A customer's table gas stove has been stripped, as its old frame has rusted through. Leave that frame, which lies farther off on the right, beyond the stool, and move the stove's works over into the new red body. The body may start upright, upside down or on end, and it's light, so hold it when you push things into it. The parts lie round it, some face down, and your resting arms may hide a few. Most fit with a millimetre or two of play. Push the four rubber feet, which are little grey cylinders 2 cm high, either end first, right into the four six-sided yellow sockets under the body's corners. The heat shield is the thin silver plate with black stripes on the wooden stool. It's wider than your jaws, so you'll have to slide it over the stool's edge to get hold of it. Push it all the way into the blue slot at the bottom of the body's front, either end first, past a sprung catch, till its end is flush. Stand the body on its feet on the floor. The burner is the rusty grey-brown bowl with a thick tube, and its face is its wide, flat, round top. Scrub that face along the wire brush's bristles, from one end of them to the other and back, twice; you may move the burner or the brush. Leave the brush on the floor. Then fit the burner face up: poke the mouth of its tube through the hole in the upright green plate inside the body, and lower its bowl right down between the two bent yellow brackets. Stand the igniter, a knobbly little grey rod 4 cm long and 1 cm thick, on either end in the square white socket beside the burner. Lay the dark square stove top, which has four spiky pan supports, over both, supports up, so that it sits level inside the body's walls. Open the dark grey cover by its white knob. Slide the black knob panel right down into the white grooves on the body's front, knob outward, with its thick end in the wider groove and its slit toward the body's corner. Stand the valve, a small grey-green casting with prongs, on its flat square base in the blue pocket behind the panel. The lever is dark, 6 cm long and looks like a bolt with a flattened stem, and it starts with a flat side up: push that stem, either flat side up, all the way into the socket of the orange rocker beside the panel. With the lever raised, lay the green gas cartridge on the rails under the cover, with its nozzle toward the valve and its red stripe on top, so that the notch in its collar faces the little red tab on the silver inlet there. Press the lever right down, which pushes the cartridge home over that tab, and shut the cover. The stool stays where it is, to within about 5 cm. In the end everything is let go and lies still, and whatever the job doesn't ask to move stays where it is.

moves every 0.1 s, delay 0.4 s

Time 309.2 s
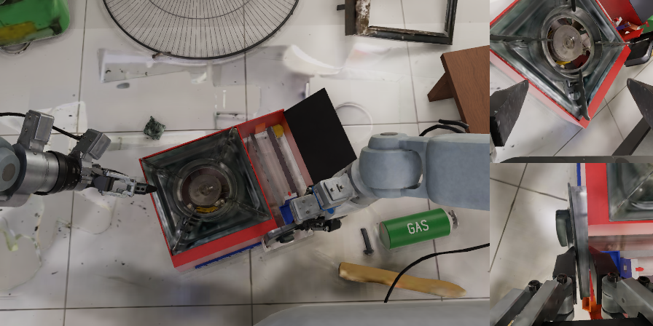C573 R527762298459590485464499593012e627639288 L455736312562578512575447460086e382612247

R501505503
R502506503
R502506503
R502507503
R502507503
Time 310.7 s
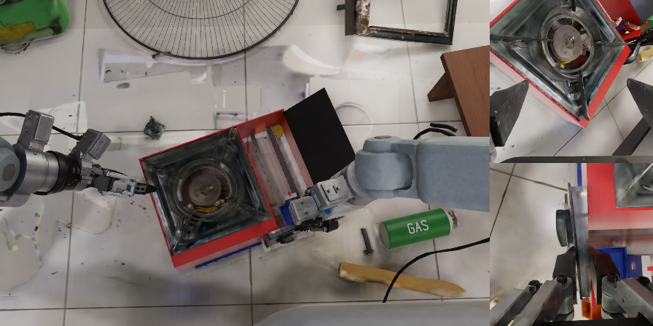C573 R527770299460590484463500593012e623643289 L455736312562578512575447460086e382612247

R498506501501500497490
R498505500
R499506501500500498490
R499507500500500497490
R499506500
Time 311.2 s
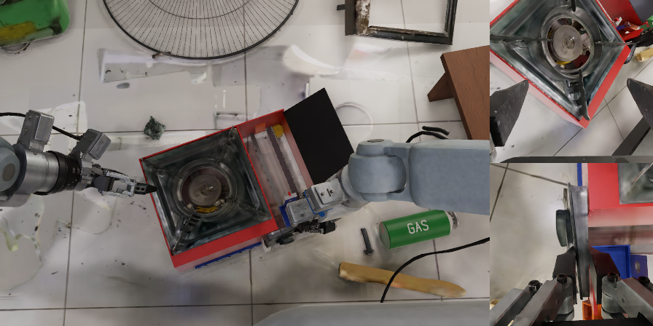C573 R527773299464592485464501593012e621645289 L455736312562578512575447460086e382612247

R500503500
hold
hold
hold
R501501500500500500514
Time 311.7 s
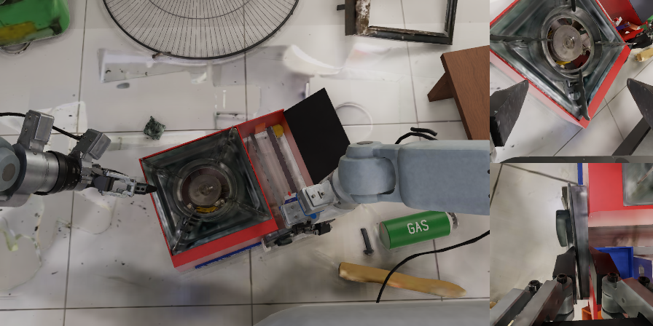C573 R526776299467593485464502593012e618647290 L455736312562578512575447460086e382612247

R501501500500500500511
R501501500500500500509
hold
hold
hold
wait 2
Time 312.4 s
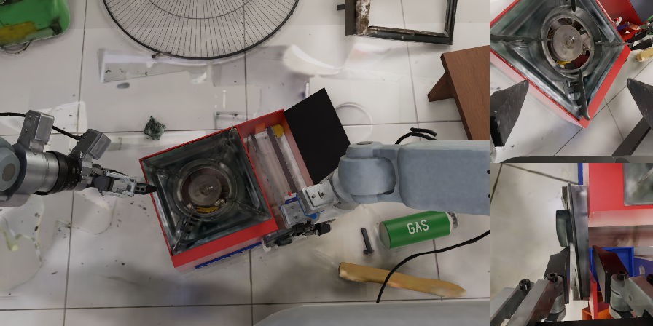C573 R526776299467593485464502593022e619647290 L455736312562578512575447460086e382612247

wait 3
R500485500 L499505508502507503460
R499470500 L499509516504513506460
R497475502 L499506514503509505460
R495473502 L497507513502509505469
R498467500 L496511516503513507481
R496473502 L498507515503510505491
R496487502 L497508515503510505500
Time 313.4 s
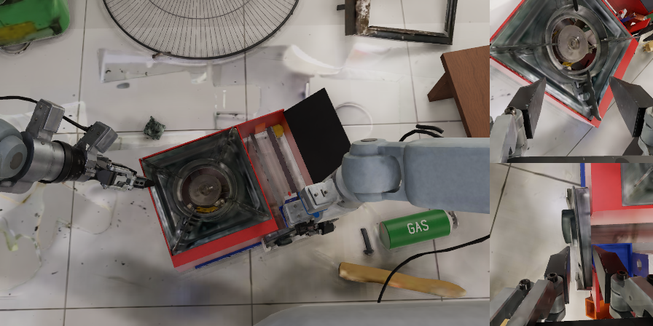C573 R527771298467593485464502593022e621644290 L455738316559580508572452451052e385611254

R499497499 L496511517504514507500
R499498500 L498512523505517508500
R499498500 L495513522504516508500
R499498501 L495515522504516508500
R499498501 L495516522504516509500
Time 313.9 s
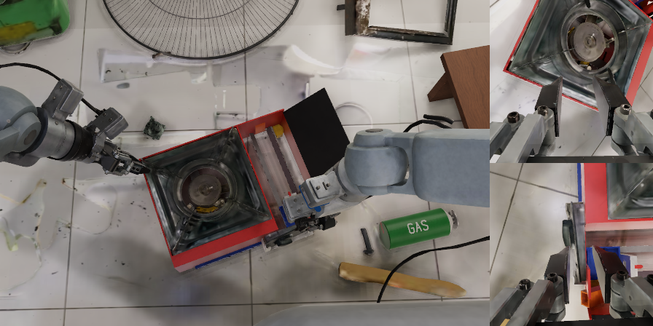C573 R526761299467593485464502593022e624639290 L454742323552586501565462434027e390611266

R499498501 L495518522504517509500
R499498501 L496519522505517508500e523511524
R499498501 L494522522505516508500e523514522
L496523522504516508500
L497524523504517508500
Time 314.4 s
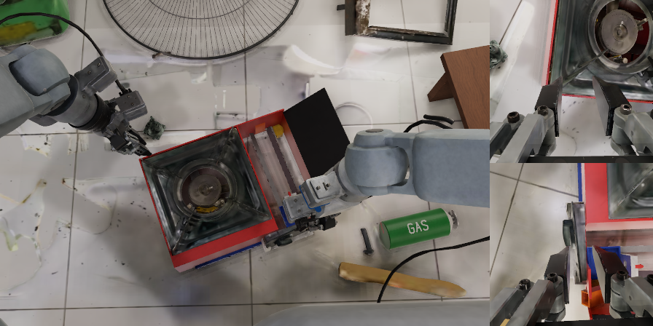C573 R526761298467593485464502593022e624639290 L453749334538592494546476414027e402612282

L495526522505516509500
L493527521505516509500
L495527522504517508500
Re498495504 L495524521504515508500
Re498494504 L494521518504512507500e520520507
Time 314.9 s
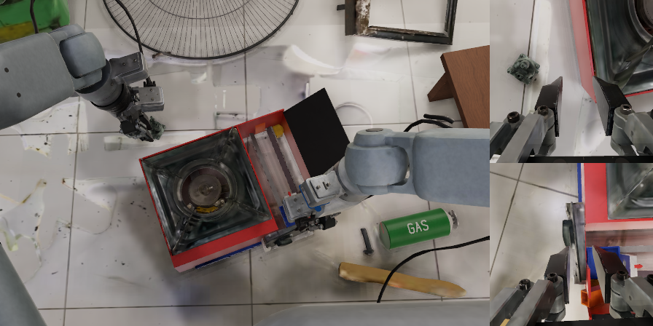C573 R526761299467593485464502593022e624639290 L452760345522597493519489403027e416618294

L495517514503510505500e515518504
L498510507501505503500
L499507507501504503500
L497508507502505503500
L499510505502505502500
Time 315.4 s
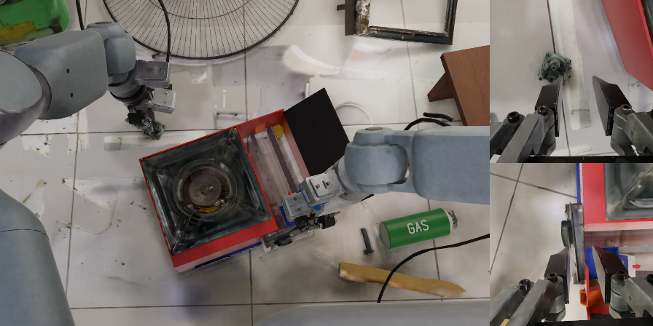C573 R526761299467593485464502593022e623638291 L450771355508600496493497400027e429627301

L498508505501504502500
L498507505501504502500
L498506505501504502500
L498507504501503502500
Re498495503 L498506504501503502500
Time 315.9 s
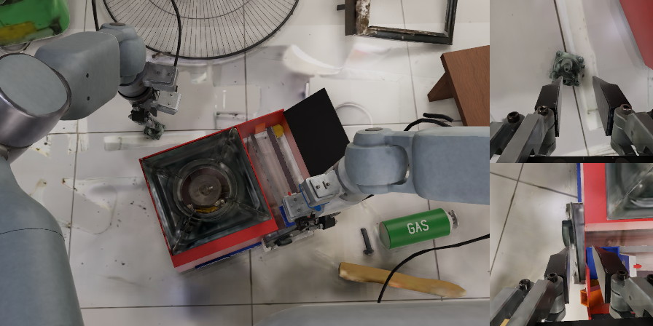C573 R526761299467593485464502593022e623638291 L450775359503600498485499401027e434631302

Re498495503 L499504502
L499502501
hold
hold
hold
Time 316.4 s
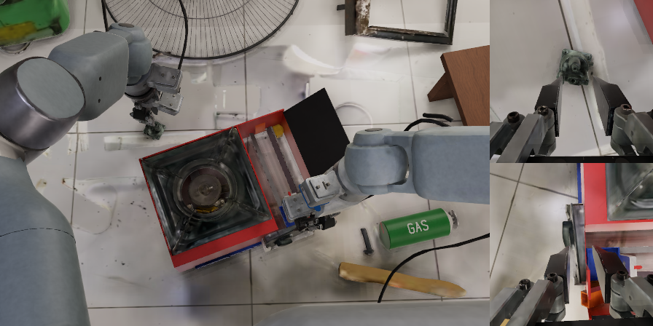C573 R526761299466593485464502593022e623637292 L449778361500600499479500402027e437634302

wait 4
L500511500
L500519500
L500521498
L499516501
L499512502
L499510501
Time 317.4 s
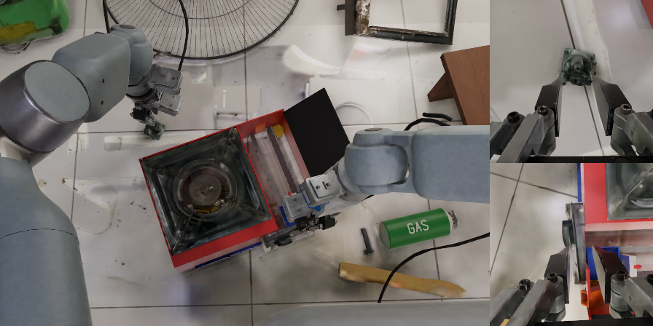C573 R526761299467593485464502593022e622637292 L449781361500600500478500402027e439636302

L500508500
L500507500e500512495
L501507500e500512494
L501508500
L498507500
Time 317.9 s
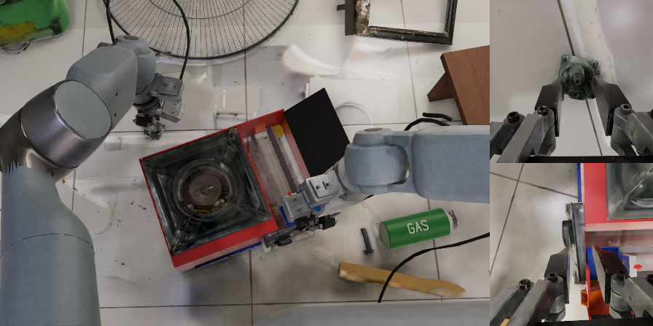C573 R526761299467593485464502593022e622637292 L448788361500600500478500402027e443645300

L500504500500499499473
L500501500500499499473
L500500499500499500483
L500500499500499500488
L500500499500499500488
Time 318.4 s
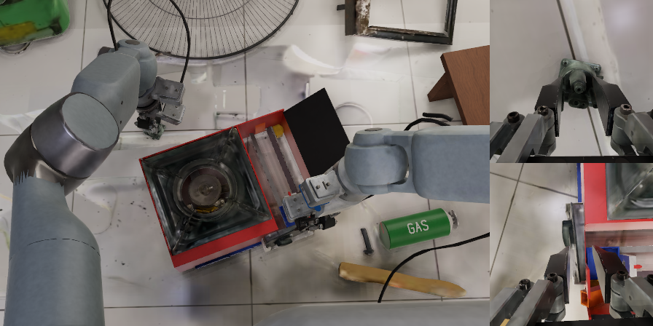C573 R526761299467593485464502593022e622637292 L449792361500600500478500402023e444650298

L500500499500499499488
hold
hold
hold
hold
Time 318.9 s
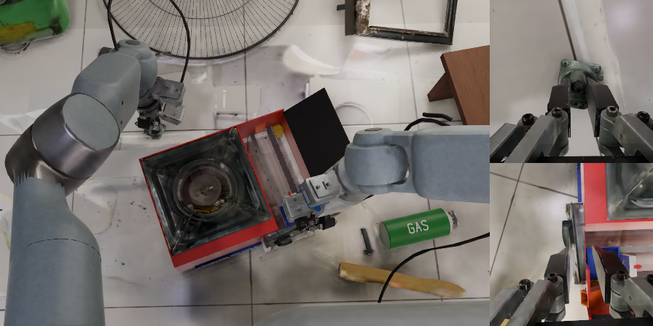C573 R526761299467593485464502593022e623636292 L449792361500600500479500402014e444650299

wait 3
R508497501500505501500 L500485499
R515495502500510502500 L501470499500501500490
R516495501500511502500 L501467503
R515495498500510502500 L510469499500503500490
R516493498501511502500 L515469493500504500490
R518493499501512502500 L516466495501504500490
R517493498500512502500 L517467494501505500490e483471499
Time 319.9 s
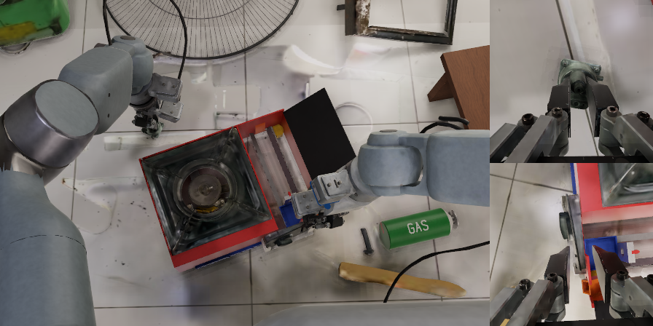C573 R530760300464593489472501596022e628635288 L449785361501600500480500402014e439642300

R518494499500512502500 L520469492500506500490e485475498
R518494500501512502500 L524468491500505499490
R510496498500507501500 L516479496501503499490
R509496498500507501500 L513480496501503500490
R513494501501510502500 L514475494501504500490
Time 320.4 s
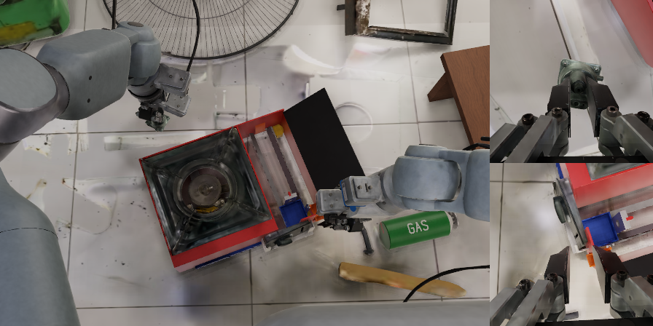C573 R539757301460592499492498600022e638633277 L455770358500600501473501404014e431627302

R520494499500512502500 L521468495501506500490
R510496498500507502500 L512480497501503500490
R510496499500507502500 L514482494500504500490
R514494500501510502500 L517478491500505500490
R520494501501513501500 L524472491501507500490
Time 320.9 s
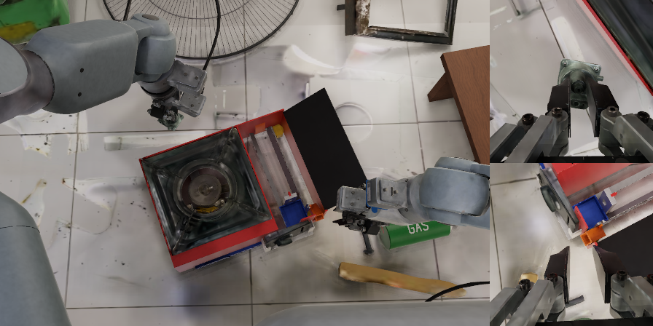C573 R547754302458591507510497599022e645631268 L464758354502600502467502406014e428617301

R510496498500507501500 L516483495501504500490
R510496499500507502500 L518487492501505500490e499494499
R514494501501510502500 L523486488501506500490e501494500
R520494500500512501500 L532482485501508499490
R510496498500507501500 L519488492501505500490
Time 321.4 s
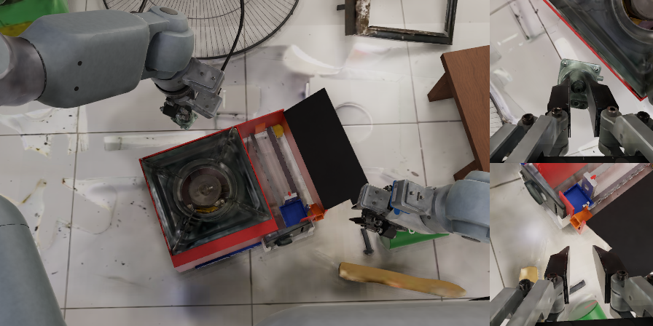C573 R555751302458589515526496596022e651628258 L473747350502600502459503409014e427609301

R510496500501507502500 L521490490500505500490
R514495500501510502500 L524490487500507501490
R520495500500512502500 L533488483501509500490
R510496499500507501500 L520492490501505500490e505498502
R511496500500507501500 L519492490501505500490
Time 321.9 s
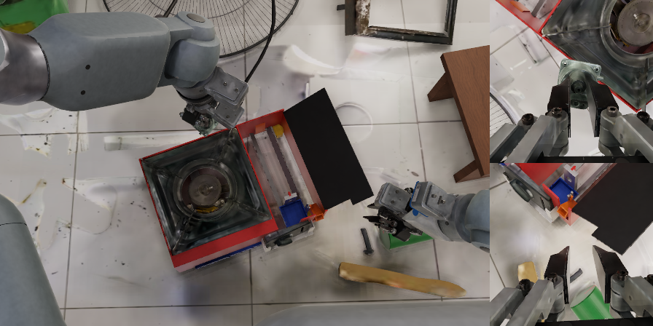C573 R561749303458588523541496591022e654625251 L483742345503600503451504413014e428605301

R514494500501510502500 L524491486500507500490
R520494501501512502500 L531488481500509500490
R511497498500507501500 L520491490501506501490
R511497499500507501500 L519493489500506501490
R515495500500510502500 L523494484500507501490e509503504
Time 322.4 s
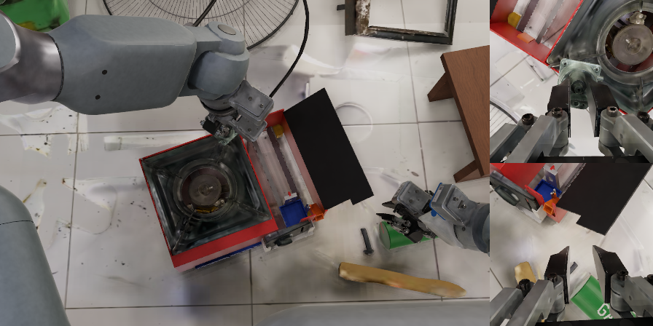C573 R568746304460586531556496583022e656621244 L494738338503600503442504418014e432603303

R520494501501512501500 L531492480500509500490e511504504
R511496500500507501500 L520495486500505500490
R502499497 L518502486500505500490
R499500498 L521508483500507501490
L529510477499509501490
